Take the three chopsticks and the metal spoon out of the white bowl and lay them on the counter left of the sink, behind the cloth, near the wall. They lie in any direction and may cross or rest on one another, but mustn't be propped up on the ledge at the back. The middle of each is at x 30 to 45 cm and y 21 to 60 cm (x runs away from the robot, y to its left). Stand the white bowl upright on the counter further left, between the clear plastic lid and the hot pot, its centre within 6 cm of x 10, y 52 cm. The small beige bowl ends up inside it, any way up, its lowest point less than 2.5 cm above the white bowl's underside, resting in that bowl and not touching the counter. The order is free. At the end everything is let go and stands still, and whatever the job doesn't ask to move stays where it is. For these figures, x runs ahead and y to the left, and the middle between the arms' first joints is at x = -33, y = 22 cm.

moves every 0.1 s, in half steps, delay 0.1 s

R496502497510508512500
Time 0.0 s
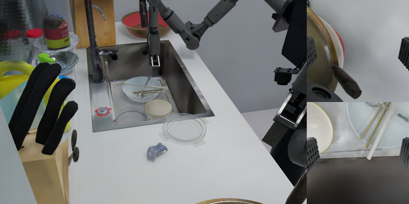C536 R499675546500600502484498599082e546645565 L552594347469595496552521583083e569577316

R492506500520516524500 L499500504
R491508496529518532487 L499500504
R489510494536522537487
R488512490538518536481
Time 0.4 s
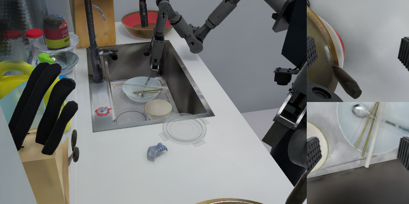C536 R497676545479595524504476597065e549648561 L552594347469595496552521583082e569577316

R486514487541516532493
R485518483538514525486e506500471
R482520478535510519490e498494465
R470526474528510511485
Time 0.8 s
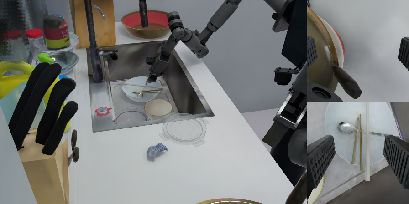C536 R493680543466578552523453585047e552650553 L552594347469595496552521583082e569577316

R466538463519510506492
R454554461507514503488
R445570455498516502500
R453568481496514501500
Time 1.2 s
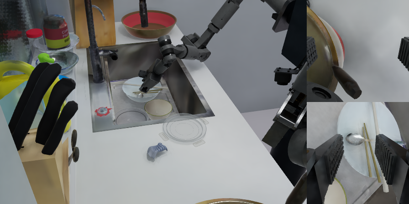C536 R483691534470573561533449579032e552648542 L552594347469595496552521583082e569577316

R464564506495510503500
R476550522498506502500
R487534526
R493518517e494502519
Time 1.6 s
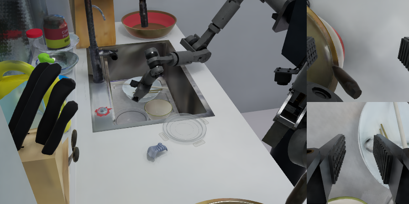C536 R478700535471575560538451579031e551646537 L552594348469595496552521583082e569577316

R499506508e495500513
R497500506
R497502506
R499502504
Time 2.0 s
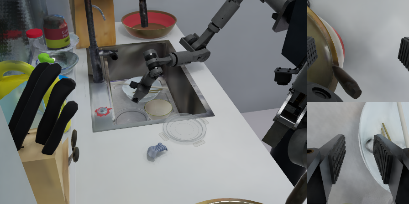C536 R478702536472575560538451579031e551647539 L552594348469595496552521583082e569577316

R499502504
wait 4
R493516515
R489532528
R492534533
R493528527
R494520519
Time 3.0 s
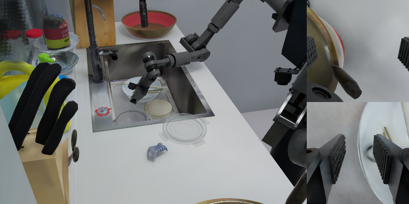C536 R475707542471574560537451579031e551648542 L552594348469595496552521583082e569577316

R495516513
R497508507500500500469
R502502502500500500469
R500500500500500500481
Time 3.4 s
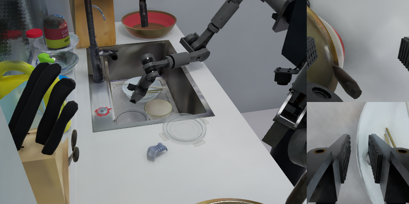C536 R474709543471574560537450579006e551648543 L552594348469595496552521583082e569577316

R500500500498500502495
R500500500498500502495
R502502500500502500495
hold
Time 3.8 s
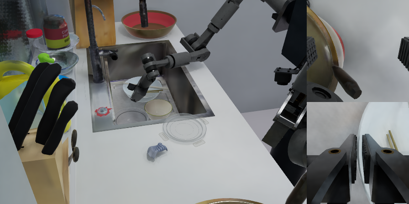C536 R474709543471574560537451579006e551648544 L552594348469595496552521583082e569577316

hold
hold
hold
R501484494500498500495
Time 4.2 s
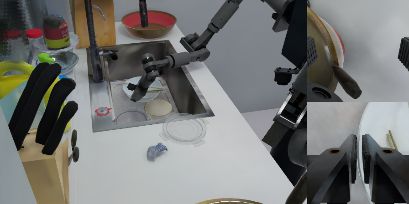C536 R474709543471574560537451579006e551648544 L552594348469595496552521583082e569577316

R502466490
R508446471500488500495
R513432452500480500495
R520426428500472500495
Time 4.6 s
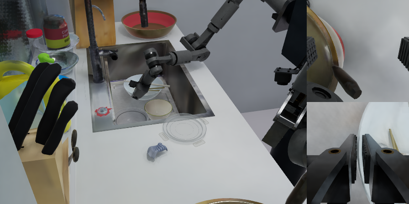C536 R477700538468575557533452581006e551648543 L552594348469595496552521583082e569577316

R524420413502466498495
R526420403502464500495
R527424399500462500495
R529426398500462500496
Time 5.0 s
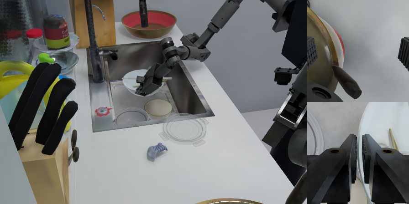C536 R483684518455575548511451587006e551646539 L552594348469595496552521583082e569577316

R528426395500462500495
R530430394500460500495
R532430394500460500495
R532430394502458500495e476458463
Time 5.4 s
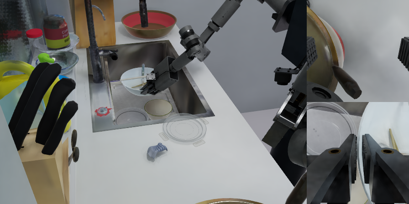C536 R490669497443575533487452587006e548641532 L552594348469595496552521583082e569577316

R532430392502456502495e472452462
R534430393500454502495
R538434393500454500495
R544444396502452500495
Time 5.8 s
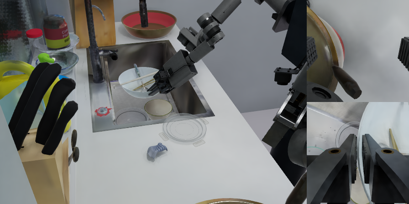C536 R498656475436575513460452578006e545633524 L552594348469595496552521583082e569577316

R545450401502448502495
R548458405500446502495e478464490
R552466408500446500495e474460495
R554464406502446502495
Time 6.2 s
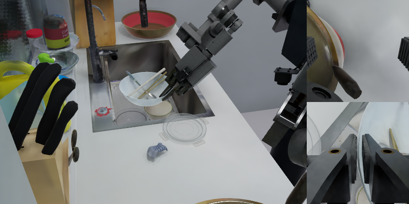C536 R509648454436575487433452557006e543627519 L552594348469595496552521583082e569577316

R560462399502446502496
R564470398502446500496
R566476400500446502496e487464483
R567488405500448502495e483464495
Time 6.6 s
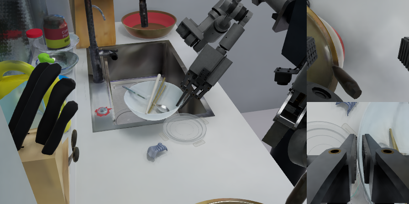C536 R524642432446575462416452526005e542622516 L552594348469595496552521583082e569577316

R565494413504446503496
R565500415502446502496
R565502416500448502496
R564506420502448500496e490478498
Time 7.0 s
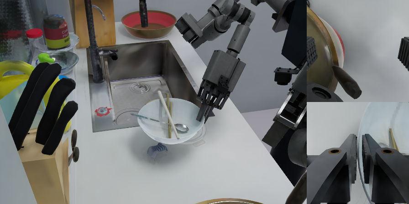C536 R538642413464575445413451492005e540618514 L552594348469595496552521583082e569577316

R563510422502448500496e489474496
R556514429500452502496
R551520434500456502496
R545528443500462502496
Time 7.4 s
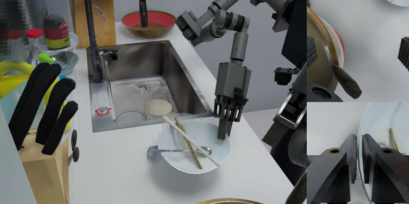C536 R551646398486575435422452461005e540615513 L552594348469595496552521583082e569577316

R542536449500466500496e504490489
R531542463502474500496e501490492
R517544475502482502496
R511538484500488502496
